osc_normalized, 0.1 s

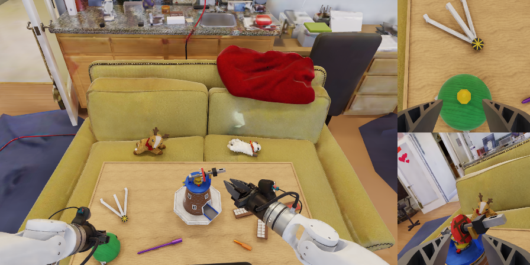R 469 -119 285, 77 62 -12, 52 -73 -44, 34. L 371 311 168, 49 -7 -87, -15 -99 0, 38. Camera -36 18 979, 73 -5 -68, -5 -100 2

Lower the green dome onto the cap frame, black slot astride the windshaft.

[-0.005, -0.021, 0.003, -0.078, -0.029, 0.070, 0.21, 0.000, 0.000, 0.000, 0.000, 0.000, 0.000, 0.12]
